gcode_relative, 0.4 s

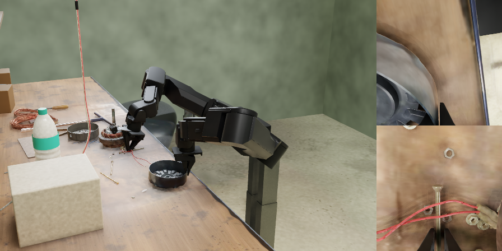R 534 -203 14, 24 -6 -97, 17 -98 10, 8. L 394 129 34, 1 0 -100, -99 17 -1, 3. Base. Camera 888 1507 750, -32 -88 -34, -94 34 0

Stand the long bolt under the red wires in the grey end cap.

T1 G91 G1 X0.0 Y0.7 Z0.0 A0.1 B0.0 C0.0 S9.2
T2 G91 G1 X-4.7 Y-0.8 Z-3.7 A0.2 B0.7 C-0.8 S24.2
